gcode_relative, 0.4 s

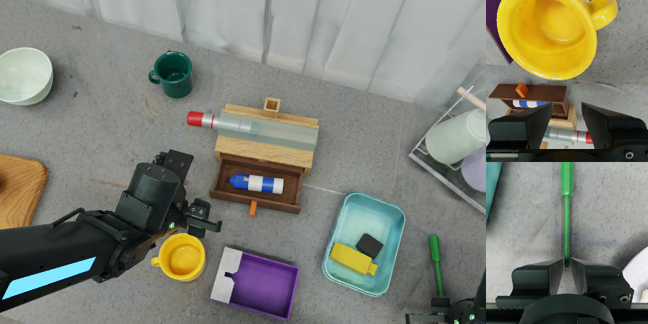R 329 -335 21, 17 -8 -98, 19 -97 11, 10. L 395 139 78, 50 -20 -84, 11 98 -17, 41. Camera 210 0 780, 38 9 -92, 24 -97 0

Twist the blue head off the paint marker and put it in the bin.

T1 G91 G1 X-1.3 Y2.9 Z17.9 A-0.3 B-0.2 C0.9 S26.2
T2 G91 G1 X11.4 Y-10.2 Z2.7 A-2.5 B4.3 C12.9 S41.8
